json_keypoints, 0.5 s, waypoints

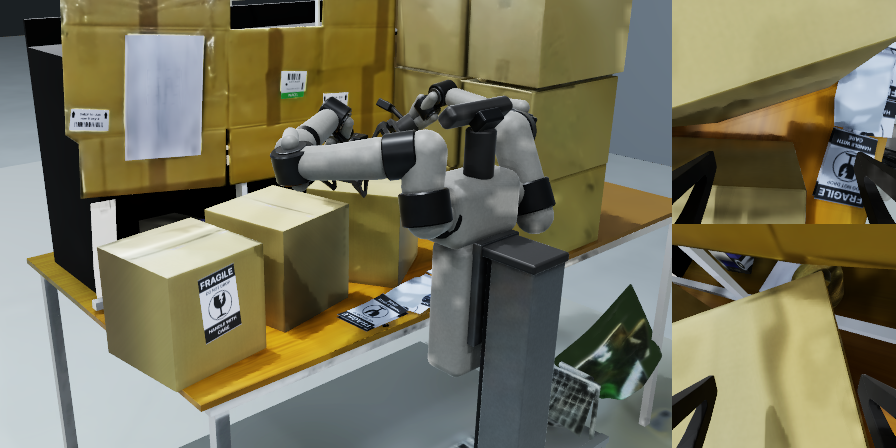R 609 -304 319, 56 55 -62, 41 -84 -36, 90. L 456 -71 287, 13 -46 -88, -97 -26 -1, 89. Camera -981 1166 885, 72 -60 -34, -64 -77 0
{"right": {"points": [541.7, -369.1, 393.6, 586.7, -257.7, 339.0, 632.0, -349.7, 299.4]}, "left": {"points": [439.4, -15.5, 391.8, 403.0, -84.7, 285.8, 508.2, -56.9, 287.3]}}

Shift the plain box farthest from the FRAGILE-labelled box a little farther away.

{"right": {"points": [539.7, -386.3, 386.0, 584.8, -274.7, 332.4, 630.3, -365.4, 292.6]}, "left": {"points": [428.7, -46.2, 395.6, 391.8, -114.0, 288.7, 498.8, -92.4, 294.0]}}
